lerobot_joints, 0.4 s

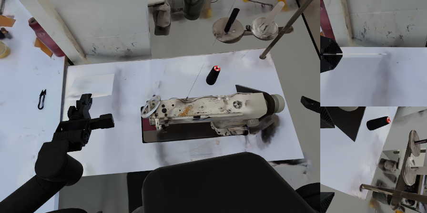R joints 25 -37 -52 -104 -13 32 72, 369 -545 185, 70 40 -59, 50 -87 1, 108. L joints 21 66 -18 -139 -38 52 -20, 433 323 123, 82 2 -57, -57 -2 -82, 2. Camera 140 47 814, 31 -3 -95, -9 -100 0
{"right_j1.pos": 25.2, "right_j2.pos": -37.1, "right_j3.pos": -51.9, "right_j4.pos": -104.1, "right_j5.pos": -12.6, "right_j6.pos": 31.6, "right_j7.pos": 72.4, "right_grip.pos": 100, "left_j1.pos": 21.0, "left_j2.pos": 65.7, "left_j3.pos": -18.3, "left_j4.pos": -138.8, "left_j5.pos": -38.0, "left_j6.pos": 52.0, "left_j7.pos": -20.0, "left_grip.pos": 2}

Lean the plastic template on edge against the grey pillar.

{"right_j1.pos": 25.2, "right_j2.pos": -37.1, "right_j3.pos": -51.9, "right_j4.pos": -104.1, "right_j5.pos": -12.6, "right_j6.pos": 31.6, "right_j7.pos": 72.4, "right_grip.pos": 100, "left_j1.pos": -18.6, "left_j2.pos": 59.7, "left_j3.pos": -34.7, "left_j4.pos": -132.7, "left_j5.pos": -44.2, "left_j6.pos": 53.4, "left_j7.pos": -61.0, "left_grip.pos": 0}
